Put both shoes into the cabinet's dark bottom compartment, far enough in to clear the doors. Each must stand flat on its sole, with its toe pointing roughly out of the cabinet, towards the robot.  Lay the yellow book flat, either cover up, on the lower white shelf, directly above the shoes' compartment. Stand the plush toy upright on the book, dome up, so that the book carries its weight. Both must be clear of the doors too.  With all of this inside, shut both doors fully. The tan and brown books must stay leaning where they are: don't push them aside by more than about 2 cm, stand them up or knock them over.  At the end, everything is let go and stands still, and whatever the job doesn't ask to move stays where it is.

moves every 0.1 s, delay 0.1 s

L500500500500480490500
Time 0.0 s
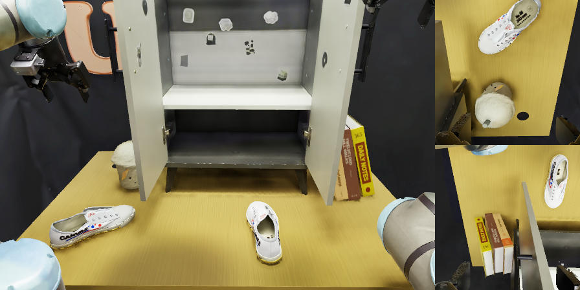C523 R582508405503588548400501505087 L404549440501590544400499504087

L500500500500460480500
L500500500500444473500
L500500500500444473500
L500500500500444473500
L500500500501444473500
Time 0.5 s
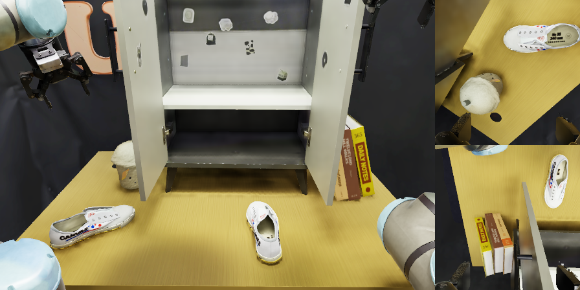C523 R582508405503588548400501505087 L404549440501590543429531437087

L500500500501444473500
L500500500500444473500
L500500500500445473500
L501500500500444473500
L500499500500464483500
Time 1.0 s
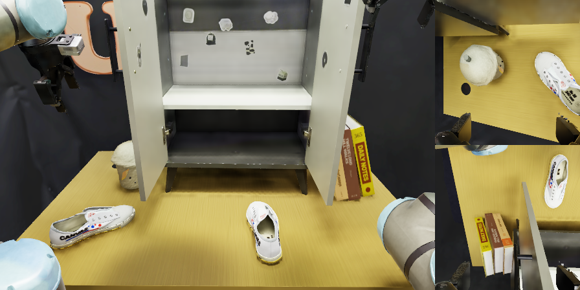C523 R582508405503588548400501505087 L404550440501590544519543412087

L500500500500484492500
hold
hold
hold
hold
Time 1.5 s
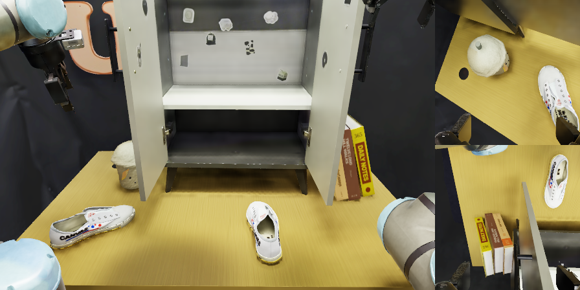C523 R582508405503588548400501505087 L404550440501590543534541415087

L501514502497498500500
L502552505489492501500
L501600504479483502500
L498634494473476505500
L492639478472474507500
L488620468476477509500
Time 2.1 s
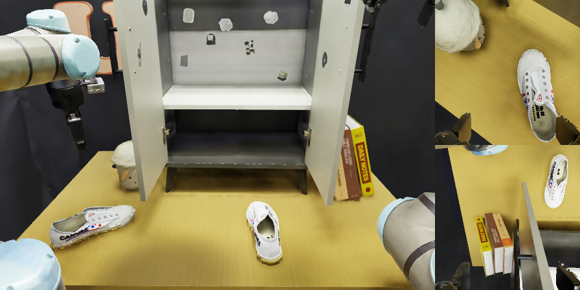C523 R582508405503588548400501505087 L404591438488598514554518418087

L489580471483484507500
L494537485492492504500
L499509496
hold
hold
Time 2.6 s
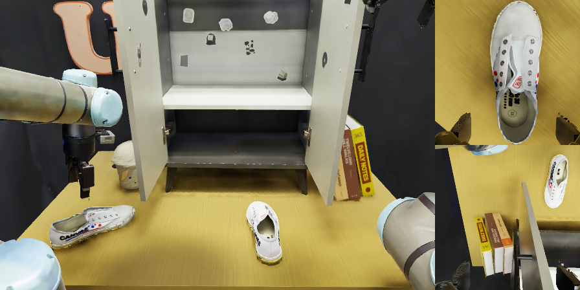C523 R582508405503588548400501505087 L400611431481598497564511424087

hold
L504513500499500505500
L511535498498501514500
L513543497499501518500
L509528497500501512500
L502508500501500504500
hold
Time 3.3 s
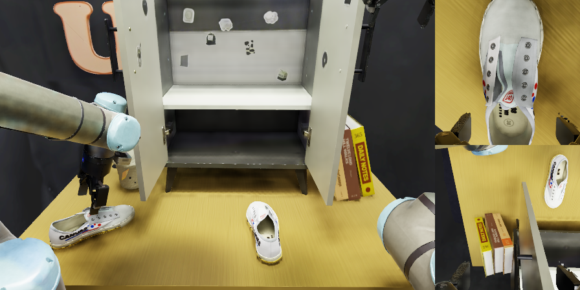C523 R582508405503588548400501505087 L404623430465594497561521424087

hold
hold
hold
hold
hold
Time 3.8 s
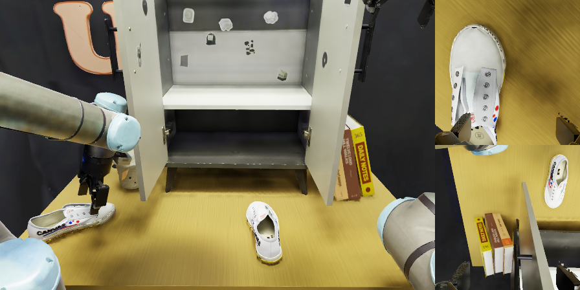C523 R582508405503588548400501505087 L404623430465593497561521424087

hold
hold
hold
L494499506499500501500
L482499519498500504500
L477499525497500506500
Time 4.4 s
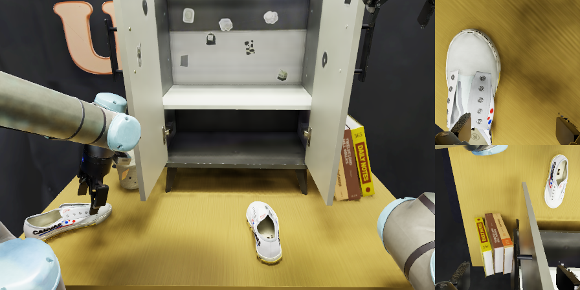C523 R582508405503588548400501505087 L402623432463593496561521423087

L484500517498500504500
L495500505
hold
hold
hold
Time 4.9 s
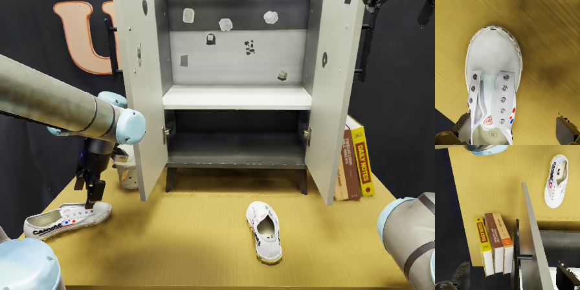C523 R582508405503588548400501505087 L398623437460591495560522423087

L491500503501501500500
L473500507502502499500
L465500508502502498500
L476500504
L493501501
hold
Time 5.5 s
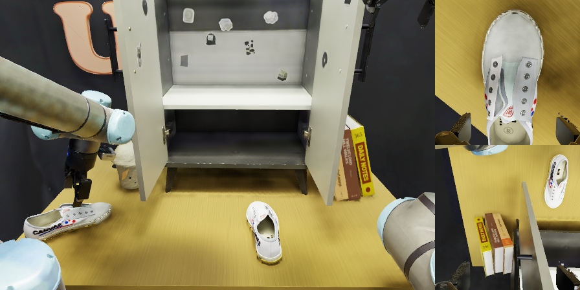C523 R582508405503588548400501505087 L389622439462592497559522422087

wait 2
L499512503
L495538509499501501500
L490561511499502501500
L489558508
L493531502
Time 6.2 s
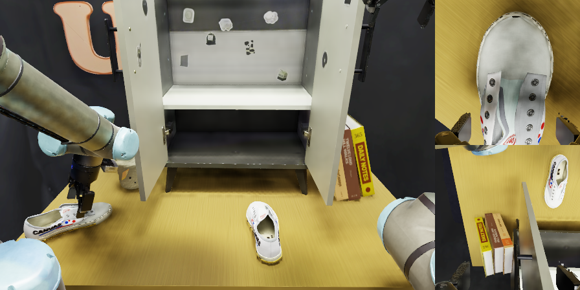C523 R582508405503588548400501505087 L387639442461592497557522421087

L497509500
hold
hold
hold
L499499500500500500460
L500499500500500500460
